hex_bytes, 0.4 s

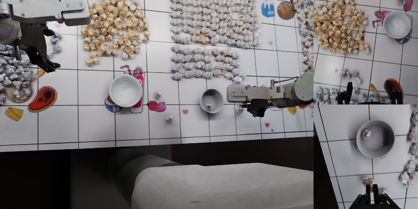R 484 629 91, 2 100 -1, 3 1 100, 7. L -70 571 188, 42 90 9, 21 0 -98, 69. Camera 707, 30 95 12, 95 -30 0

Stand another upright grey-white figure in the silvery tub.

B1C9068027F37ED5D0F3A800800800800800800011
